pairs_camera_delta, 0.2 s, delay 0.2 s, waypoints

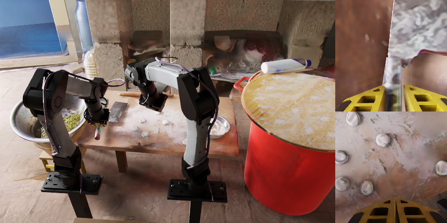R -39 -10 1115, 22 49 84, 88 28 -39, 0. L -296 59 1228, 0 57 82, 100 2 -1, 16. Camera 839, -1 -79 -62

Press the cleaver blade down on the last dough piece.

R: position x=+0 y=+0 z=+0 rotation rx=+0.4 ry=-0.2 rz=+0.2 | L: position x=+2 y=-9 z=+4 rotation rx=+2.4 ry=+0.2 rz=-0.4 grip=-16
